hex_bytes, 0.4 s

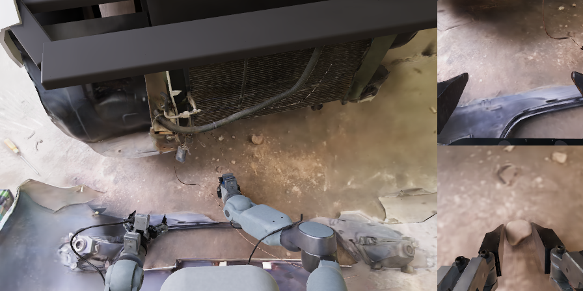R 29 1461 585, -14 77 62, 98 0 22, 30. L -231 1242 392, 8 58 81, 99 3 -11, 101. Camera 1472, 0 88 47, 100 0 0

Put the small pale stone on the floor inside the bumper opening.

7FA7F27CA800800800FFF800800800800800800000
